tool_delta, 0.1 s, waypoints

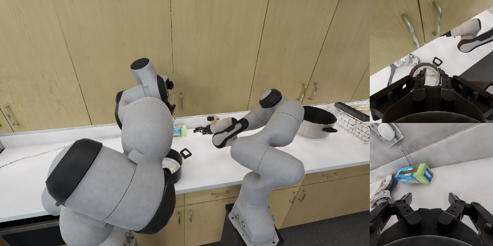R 104 810 1156, -63 58 51, 77 49 40, 85. L -90 455 811, 20 86 46, 92 0 -39, 28. Camera 889, 0 53 85, 100 0 0

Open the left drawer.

R499501504501500500501 L457520513483494518501
